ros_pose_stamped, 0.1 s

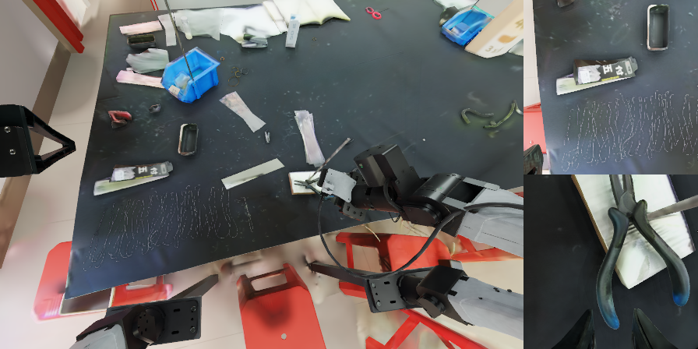R 247 -162 60, 31 22 -92, 88 -44 19, 26. L 274 358 326, 49 1 -87, 1 -100 -1, 98. Camera 125 76 539, 38 -9 -92, -10 -99 5
right_pose: {position: {x: 0.2471, y: -0.1619, z: 0.0595}, orientation: {x: -0.826, y: -0.529, z: -0.194, w: 0.008}}
right_gripper: {position: 0.0256}
left_pose: {position: {x: 0.2745, y: 0.3575, z: 0.3264}, orientation: {x: -0.967, y: -0.006, z: -0.254, w: 0.006}}
left_gripper: {position: 0.0982}

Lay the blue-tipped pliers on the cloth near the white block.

right_pose: {position: {x: 0.2445, y: -0.1597, z: 0.0469}, orientation: {x: -0.824, y: -0.533, z: -0.193, w: 0.009}}
right_gripper: {position: 0.0263}
left_pose: {position: {x: 0.2745, y: 0.3575, z: 0.3265}, orientation: {x: -0.967, y: -0.006, z: -0.254, w: 0.006}}
